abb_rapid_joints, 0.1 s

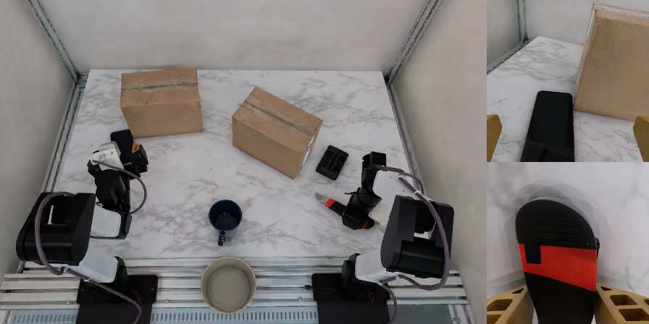R joints -11 84 39 -46 0 108, 199 -346 13, -2 0 -100, -87 50 2, 39. L joints -1 89 10 71 -14 -9, 356 332 120, 97 20 -16, 23 -96 14, 93. Camera -157 6 973, 49 -3 -87, -1 -100 3
T_ROB_R: MoveAbsJ [-10.5,83.7,38.8,-46.0,-0.4,108.1], vmax, fine, tool0;
T_ROB_R: g_MoveTo 38.8;
T_ROB_L: MoveAbsJ [-0.6,89.3,9.7,70.5,-13.5,-8.7], vmax, fine, tool0;
T_ROB_L: g_MoveTo 93.0;

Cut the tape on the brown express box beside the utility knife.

T_ROB_R: MoveAbsJ [-10.5,83.1,39.1,-46.8,-0.4,108.1], vmax, fine, tool0;
T_ROB_R: g_MoveTo 0.0;
